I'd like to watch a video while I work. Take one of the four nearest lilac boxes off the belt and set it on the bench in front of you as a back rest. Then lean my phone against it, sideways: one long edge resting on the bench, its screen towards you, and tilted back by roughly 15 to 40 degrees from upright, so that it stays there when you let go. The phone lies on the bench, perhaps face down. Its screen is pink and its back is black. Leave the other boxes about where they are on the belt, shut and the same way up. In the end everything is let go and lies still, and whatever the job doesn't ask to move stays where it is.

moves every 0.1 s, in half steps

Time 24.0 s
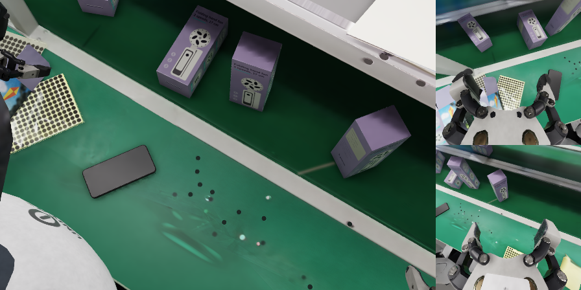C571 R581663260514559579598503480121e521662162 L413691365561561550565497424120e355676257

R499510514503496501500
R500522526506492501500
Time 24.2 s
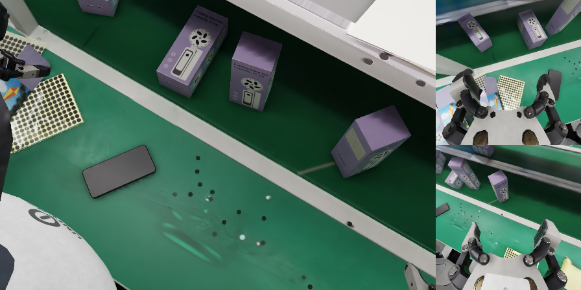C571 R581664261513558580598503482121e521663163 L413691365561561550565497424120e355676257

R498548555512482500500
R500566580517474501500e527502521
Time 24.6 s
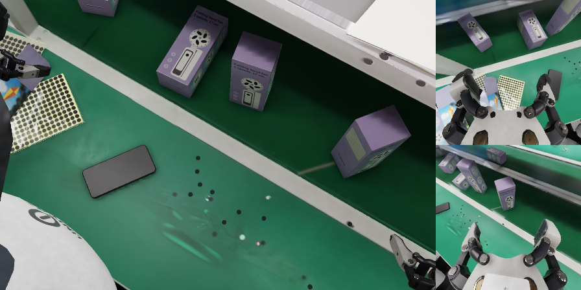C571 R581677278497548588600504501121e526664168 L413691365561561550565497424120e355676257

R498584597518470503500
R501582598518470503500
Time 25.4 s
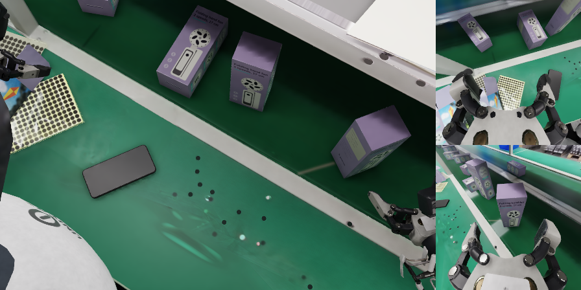C571 R580697303471530591596503529121e544659189 L413691365561561550565497424120e355676257

R502528534504488500500e540466550
R504528530504490500500
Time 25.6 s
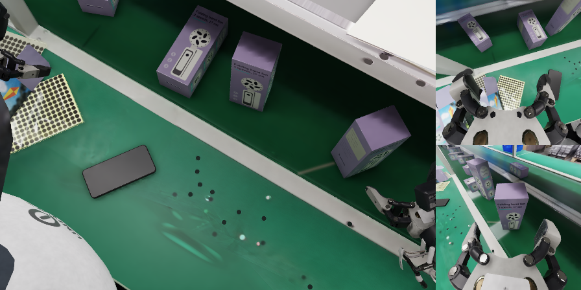C571 R580700306468528590594503533121e548656194 L413691365561561550565497424120e355676257

R504520521503494498500
R502514515502496499500
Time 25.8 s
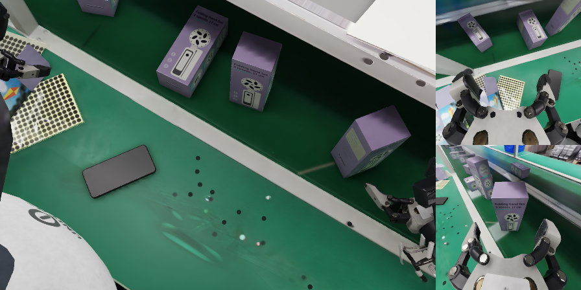C571 R580701308466527590594502535121e549655198 L413691365561561550565497424120e355676257

R502506508
R501504502
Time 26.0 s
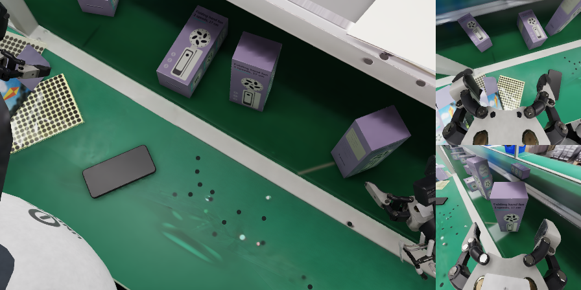C571 R580702309466527590594502535121e550654200 L413691365561561550565497424120e355676257

hold
hold
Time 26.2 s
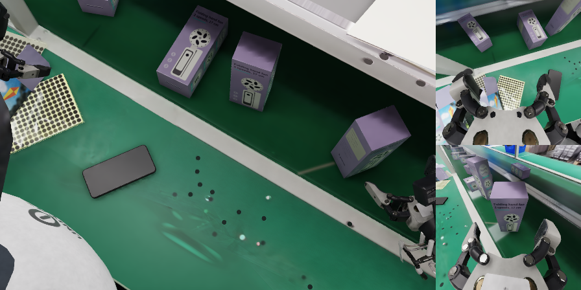C571 R580702309465527590594502535121e550654200 L413691365561561550565497424120e355676257

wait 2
R499502506
R496504512
R488508531
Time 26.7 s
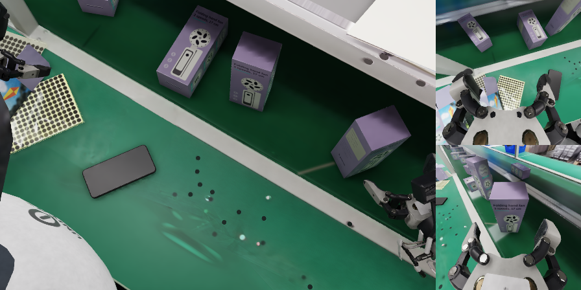C571 R580703311466527590594502535121e550655201 L413691365561561550565497424120e355676257

R485514544
R479514553e503502543
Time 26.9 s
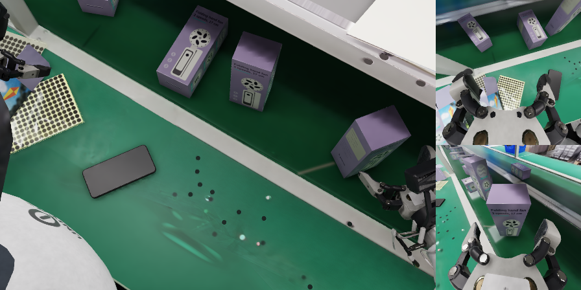C571 R578704316466527590594502535121e550656204 L413691365561561550565497424120e355676257

R479516553e504498545
R485510540
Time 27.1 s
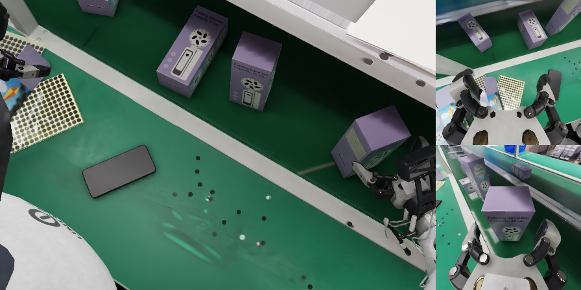C571 R576706320466527590594502535121e550656208 L413691365561561550565497424120e355676257

R489506528
R498504513500498500460
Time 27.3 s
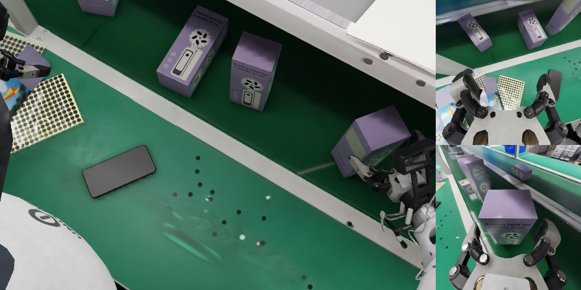C571 R575706323465527590593502536115e550656210 L413691365561561550565497424120e355676257

R499504503500498500460
R501500502500500500460
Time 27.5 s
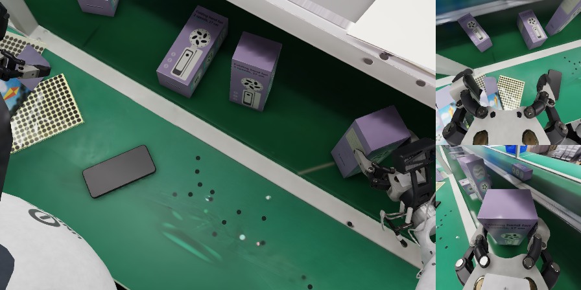C571 R575706323465527590593502536087e549656211 L413691365561561550565497424120e355676257

R500500500499500498460
R500500500499500498460
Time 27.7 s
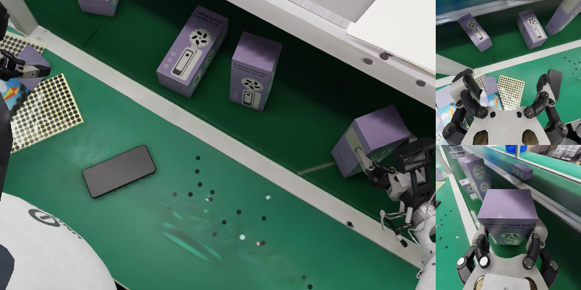C571 R575706323465527590593502536082e550656211 L413691365561561550565497424120e355676257

R500500500500500500460
R502500499500500500460
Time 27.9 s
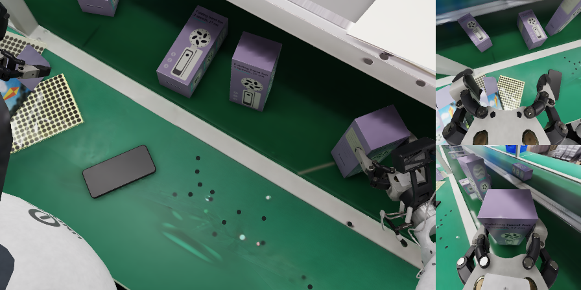C571 R575706323465527590593502536082e550656211 L413691365561561550565497424120e355676257

R502500499500500500460
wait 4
R500494500
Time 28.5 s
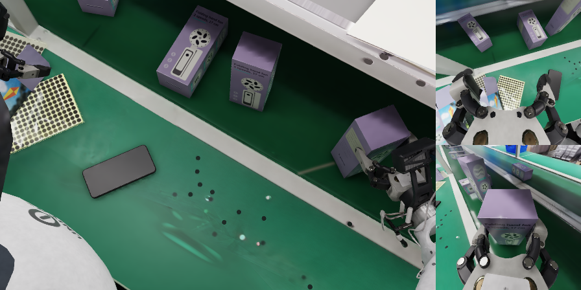C571 R575706323465527589593502536082e550656211 L413691365561561550565497424120e355676257

R500486500
R496456500
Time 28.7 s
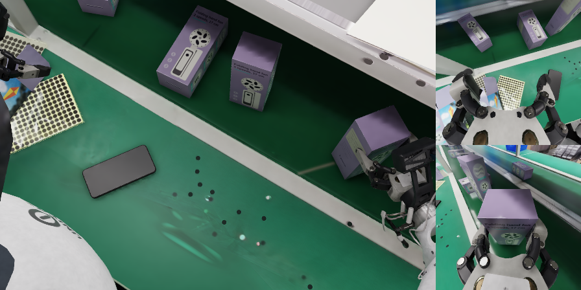C571 R575705322465529589593502536082e550655209 L413691365561561550565497424120e355676257

R488430503
R440442497504488500490
